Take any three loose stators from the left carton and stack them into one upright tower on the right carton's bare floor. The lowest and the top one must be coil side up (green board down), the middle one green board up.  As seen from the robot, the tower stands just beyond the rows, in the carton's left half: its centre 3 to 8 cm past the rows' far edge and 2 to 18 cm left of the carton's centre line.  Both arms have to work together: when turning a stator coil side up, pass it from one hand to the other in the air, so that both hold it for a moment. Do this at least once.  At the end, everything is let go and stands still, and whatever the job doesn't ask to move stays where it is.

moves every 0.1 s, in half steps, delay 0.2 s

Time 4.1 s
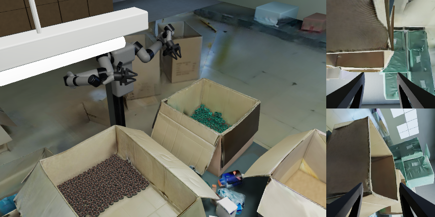C535 R464712647595519525527409467047e348735679 L534719732553569451568500573041e501724828

B518493508
B518492508
B518492508
B518492507
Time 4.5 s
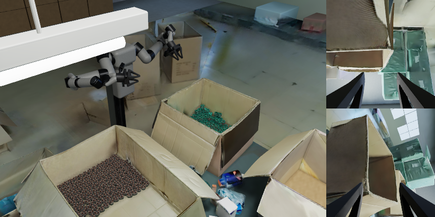C535 R468712643595519527527409467047e351735673 L536719729554569452567500574041e502724825

B518493507
B518493508
B518493508
B518493508
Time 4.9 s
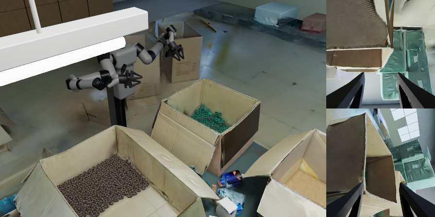C535 R472712640594519528528409468047e355735667 L539719726555569453566500575041e503724822

B518493508
B518493508
B518493508
B518492508
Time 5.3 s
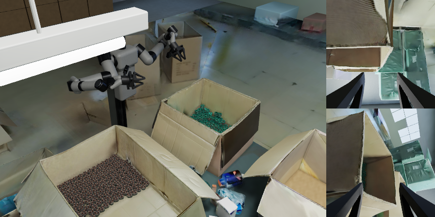C535 R476712636594519530528409468047e359735662 L541719724556569454564500577041e504724818

B518492508
B518492508
B518493508
B518493508
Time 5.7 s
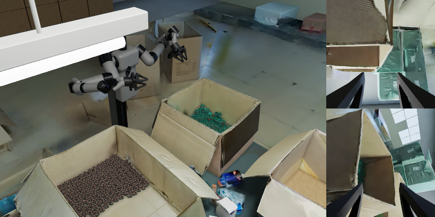C535 R480712633593519531529409469047e362735657 L544719722557569454563500578041e505724816

B518493508
B518493508
B518493508
B518493507
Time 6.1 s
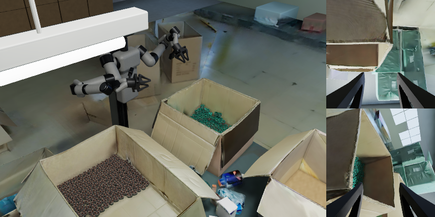C535 R484712629593519533529409469047e366735651 L547719720557569455562500579041e506724813

B518492507
B518492508
B518492508
B518493508
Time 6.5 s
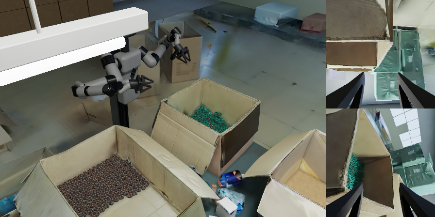C535 R489712626592519535530409470047e370735645 L550719717558569456560500580041e507724809

B518493508
B518493508
B517493508
B517492508
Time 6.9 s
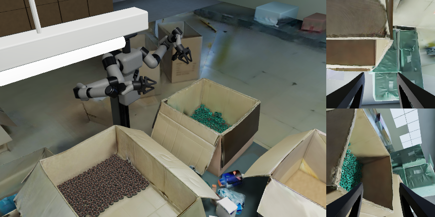C535 R493712623591519536530409470047e374735640 L552719715559569457559500581041e508724807

B517492508
B518492508
B518493508
B518493507
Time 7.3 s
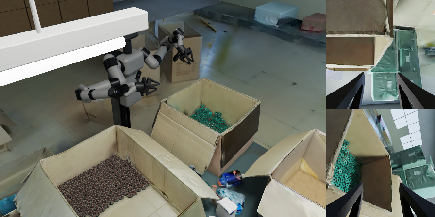C535 R497712620591519538531409471047e378735635 L555719713560569458558500582041e509724804

B518493508
B518493508
B518493508
B518492508
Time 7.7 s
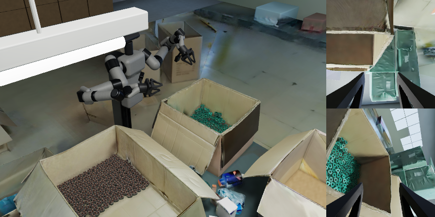C535 R502712616590519539531409471047e382735630 L558719711560569459556500583041e511724801

B518492508
B518492508
B518493508
B518493507
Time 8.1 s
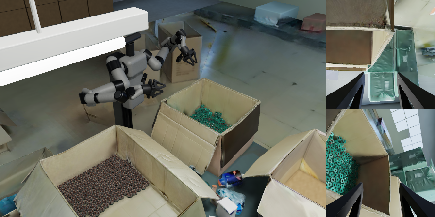C535 R507712613589519541532409472047e387735624 L561719708561569461555500584041e512724797

B518493507
B518493508
B518492508
B518492508
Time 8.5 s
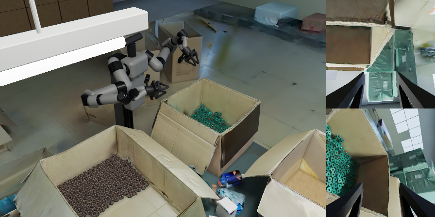C535 R511712610589519542532409472047e391735620 L564719706562569461553500584041e514724795

B518492508
B518492508
B518493508
B518493508
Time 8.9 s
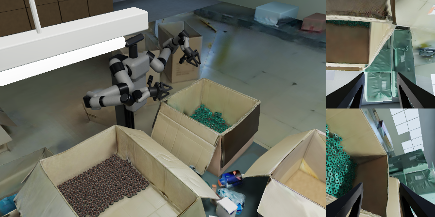C535 R516712607588519544533409473047e396735614 L567719704562569463552500586041e515724792

B517493508
B517493508
B517492508
B518492508
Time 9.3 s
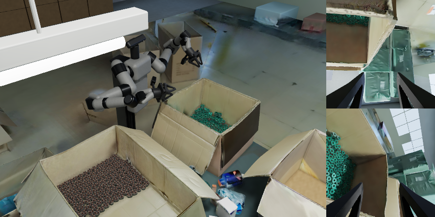C535 R521712604587519545533409474047e401735609 L570719702563569464550500586041e517724789

B518492508
B518493508
B518493508
B518493508
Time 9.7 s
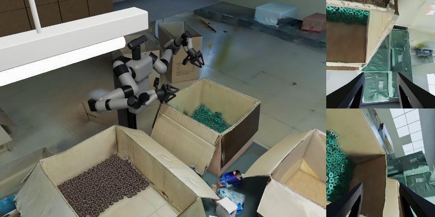C535 R525712602586519547534409474047e405735605 L573719701563569465549500587041e518724786

B518492508
B518492507
B518492507
B518493508
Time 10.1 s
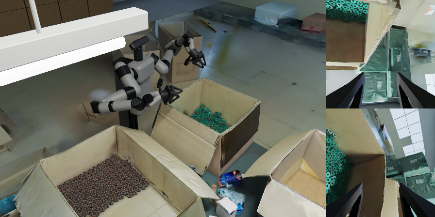C535 R530712599586519548534409475047e410735600 L576719698564569466547500588041e520724783

B518493508
B518493508
B517492508
B517492508
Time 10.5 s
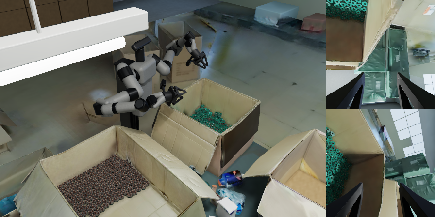C535 R535712596585519550535409475047e415735595 L580719697565569467546500589041e522724780

B517492508
B518493508
B513494505
B509496503
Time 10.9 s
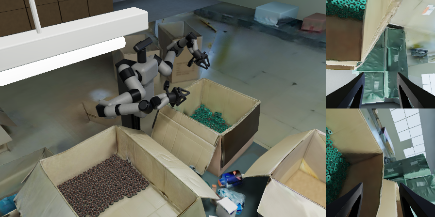C535 R540712594584519551535409476047e419735591 L583719695565569468544500590041e523724778

hold
hold
hold
hold
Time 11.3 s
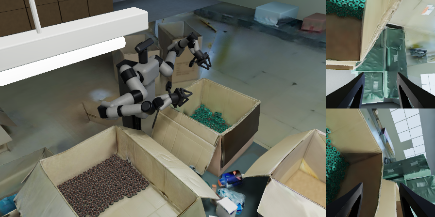C535 R541712593584519551535409476047e421735589 L584719694565569468544500590041e524724777

hold
L503498501e500500500
L504496503496498502500e500500500
L507494505495498503500e500502500
L513490507493496504500e503502501
L518484508489496506500e504502500
L522476511485494506500e504502500
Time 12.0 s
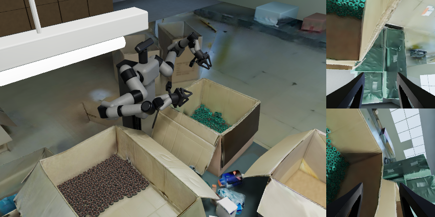C535 R541712593584519552535409476047e421735589 L586718695564570468542503591041e525724777

L523474513483494507500e504502500
L522474511482494509500e508502498
L524472512481494510500e510502497
L527466513478494510500e510502497
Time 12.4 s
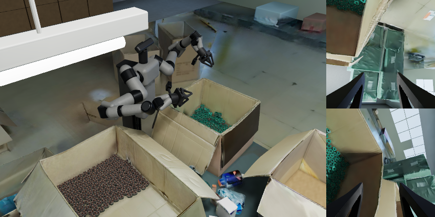C535 R541712593584519552535409476047e421735589 L590715697562570464539513591041e526725776

L530466514476494510500e512504496
L531468511474496511500e515504494
L530464509473496512500e517502493
L531460506471496513500e518500491
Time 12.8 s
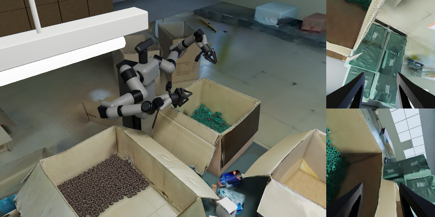C535 R541712593584519552535409476047e421735589 L596711700557570457533529590041e529725775

L530462502470498516500e521500489
L530464497470500516500e525500487
L528462492470502516500e526498484
L524460485470504516500e528496480
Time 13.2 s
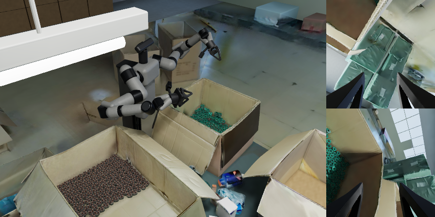C535 R541712593584519552535409476047e421735589 L604706700548567443525552582041e533725773

L523462479471506518500e530492480
L520462469472508520500e532490476
L518464461472510520500e533488473
L510464451474512519500e533484469
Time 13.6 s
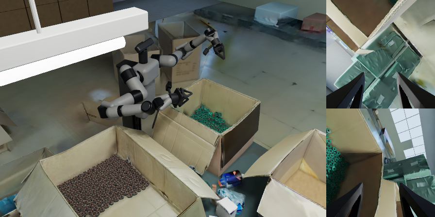C535 R541712593584519552535409476047e421735589 L609702695535562430519569570041e539724768

L506464443477514521500e534480466
L500466432482518521500e534474462
L493466427485518519500e531468461
L484466420489518517500e528466460
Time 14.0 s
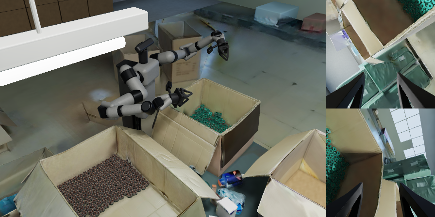C535 R541712593584519552535409476047e421735589 L610699684519557420513579559041e545721763

L477470415492520518500e527462456
L468474410495520516500e524458456
L462478407500520516500e519454456
L453482407503520514500e516450453
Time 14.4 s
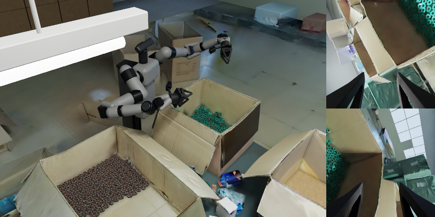C535 R541712593584519552535409476047e421735589 L606697667500556417509583555041e550713754

L447488408508518511500e511448453
L442494413512518510500e506444452
L441500418515516508500e501440452
L443508426519514506500e495440453
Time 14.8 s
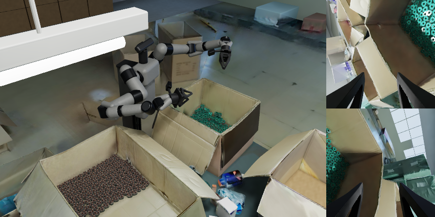C535 R541712593584519552535409476047e421735589 L595699648482561423508579561041e553703745

L443512435522512502500e492440455
L447520447525508500500e486440457
L450524457526506498500e481440460
L460528467527502495500e475440461
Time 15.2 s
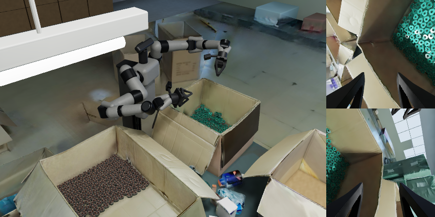C535 R541712593584519552535409476047e421735589 L582707635474575440512565575041e551690735

L468528478526500493500e471442463
L476528488527498490500e470446464
L487526498527496488500e467450468
L494522506526494486500e465452469
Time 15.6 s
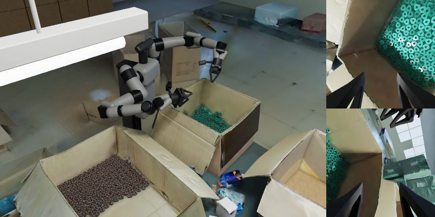C535 R541712593584519552535409476047e421735589 L576716632478588458514546588041e545679728

L502518512526492484500e464456471
L509512518523492483500e464460474
L514508522521492484500e463462477
L520504528521490484500e464466479
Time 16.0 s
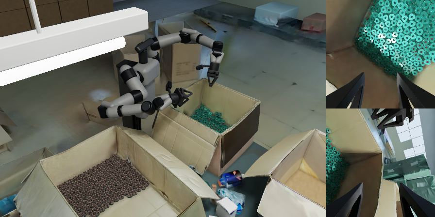C535 R541712593584519552535409476047e421735589 L578722637489596476513526596041e538671723

L521496527518490483500e464470483
L521492527517490482500e466472487
L522490529516490483500e467476488
L522488529512490484500e469478489
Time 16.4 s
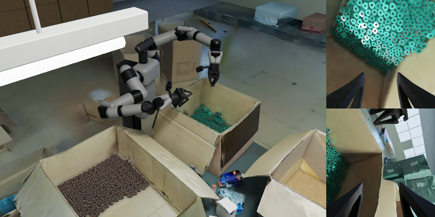C535 R541712593584519552535409476047e421735589 L582723644502599490508510599041e532665719

L522484524509492486500e475482491
L518482517507494487500e480486492
L511486512506494490500e483490493
L509490509503496494500e488492495
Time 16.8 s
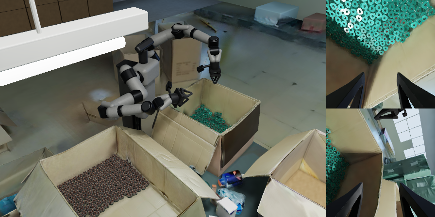C535 R541712593584519552535409476047e421735589 L586721650511599498503501600041e527662718

L507494505e494496497
L503496501e497498499
L498498496
L497496495
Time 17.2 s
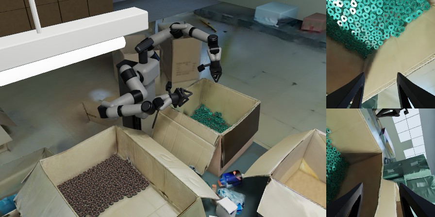C535 R541712593584519552535409476047e421735589 L588720652513599500501500600041e526661717

L497498495
L497498495
L497498495
L497498495
L497498495
L498498496
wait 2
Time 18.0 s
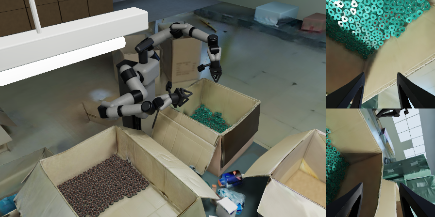C535 R541712593584519552535409476047e421735589 L587720651513599500502500600041e526661717

hold
L502514499502498499500
L502530499
L505572502503498496500
L506604503502498495500
L505634504503496496500
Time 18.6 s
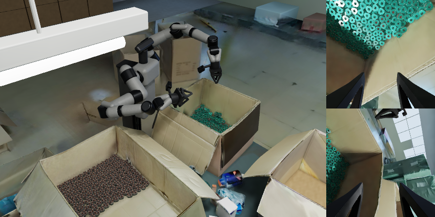C535 R541712593584519552535409476047e421735589 L588725650515599498501502600041e526662716

L505648502502496495500
L504658503504498495500
L501658502503498496500
L503652501502498495500
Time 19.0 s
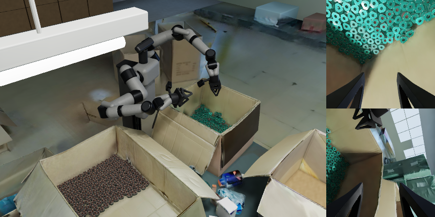C535 R541712593584519552535409476047e421735589 L590753651520598499498501600041e531667713

L500650504503498496500
L501634502
L504622503502500499500e550572487
L515590503e542564498
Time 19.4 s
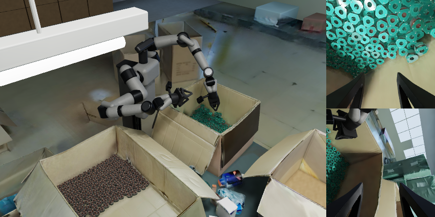C535 R541712593584519552535409476047e421735589 L591781651522597500497501600041e539677708

L511570503
L514544504
L509528500
L501516497
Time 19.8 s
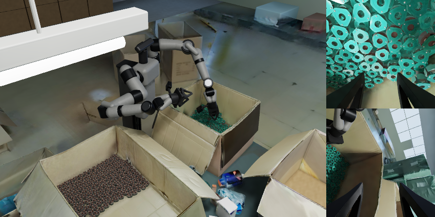C535 R541712593584519552535409476047e421735589 L594796652523597500497500600041e545687706

L502508499
L504502500
L504502500
L503504501
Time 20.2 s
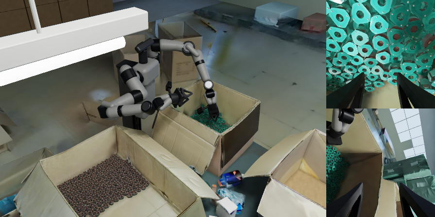C535 R541712593584519552535409476047e421735589 L594797651523597500497500600041e546688705

hold
hold
hold
hold
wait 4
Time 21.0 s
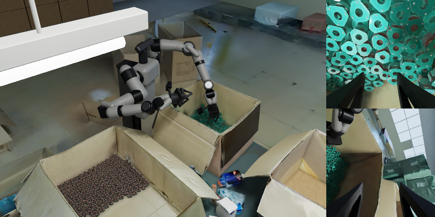C535 R541712593584519552535409476047e421735589 L594797651524597501496500600041e546689705

L504500498500492500500
L505500497499486498500
L510502497497472499500
L515506499497460499500
L517508498495448498500
L521510498495440498500
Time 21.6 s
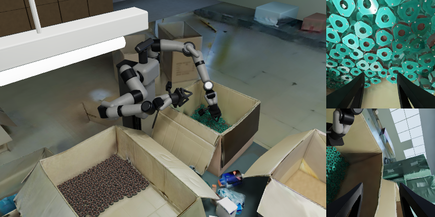C535 R541712593584519552535409476047e421735589 L597798650525597503478503598041e547690704

L523510497495436498500
L520510496495436498500
L518512495495438498500
L520512494495440498500
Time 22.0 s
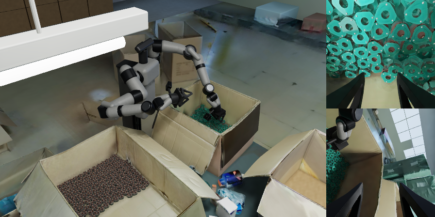C535 R541712593584519552535409476047e421735589 L603799649526596510433510574041e548696700

L516518496495446498500
L513522500496452500500
L507530501498472501500
L505534502499490503500
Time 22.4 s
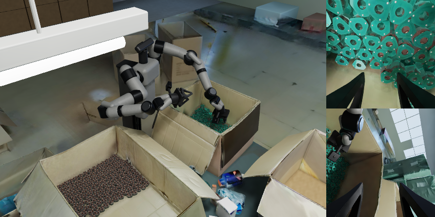C535 R541712593584519552535409476047e421735589 L608802649523596516412514545041e549703695

L502530504
L505520504
L504510498
L501508497
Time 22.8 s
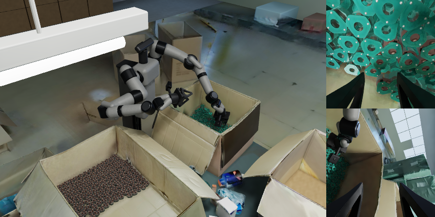C535 R541712593584519552535409476047e421735589 L608807650522596517410513541041e549708693

L500506496
L501504497
L501502497
L501500497
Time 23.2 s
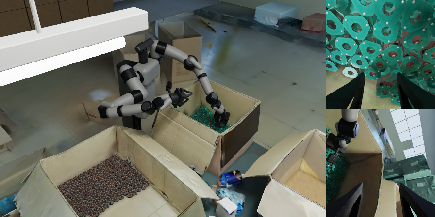C535 R541712593584519552535409476047e421735589 L608808650522596517410513541041e549709693

L503500496
hold
hold
hold
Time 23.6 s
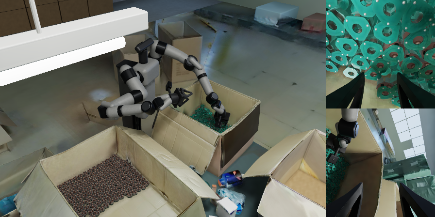C535 R541712593584519552535409476047e421735589 L609808650522596517410513541041e549709693

hold
hold
hold
hold
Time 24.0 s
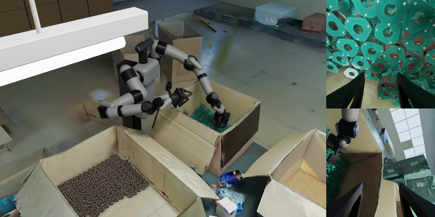C535 R541712593584519552535409476047e421735589 L609808650522596516410513542041e549709693

L500502500500500500495
L500504500500500500495
L500508500500500500495
L502512499
L499510498
L499508498
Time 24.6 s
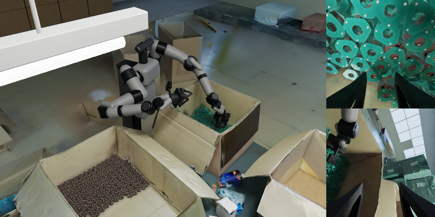C535 R541712593584519552535409476047e421735589 L609809650522596516410513542035e549710692

L502508499
L503510501
L504510503
L503510501
